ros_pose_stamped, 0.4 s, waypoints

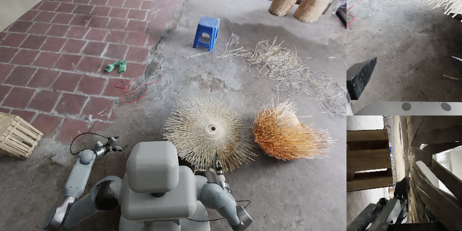R 327 -418 195, 98 0 18, -18 -1 98, 14. L 430 291 297, 59 -59 -56, -71 -71 0, 101. Camera -136 -48 1554, 52 -3 -85, -5 -100 1
right_pose: {position: {x: 0.3271, y: -0.4183, z: 0.1952}, orientation: {x: 0.454, y: 0.453, z: 0.544, w: 0.540}}
right_gripper: {position: 0.0141}
left_pose: {position: {x: 0.4295, y: 0.2908, z: 0.2972}, orientation: {x: 0.815, y: -0.339, z: 0.435, w: 0.180}}
left_gripper: {position: 0.1014}

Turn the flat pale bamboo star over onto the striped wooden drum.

right_pose: {position: {x: 0.3253, y: -0.4162, z: 0.1792}, orientation: {x: 0.456, y: 0.453, z: 0.543, w: 0.540}}
right_gripper: {position: 0.0002}
left_pose: {position: {x: 0.4296, y: 0.2911, z: 0.2976}, orientation: {x: 0.815, y: -0.338, z: 0.435, w: 0.180}}
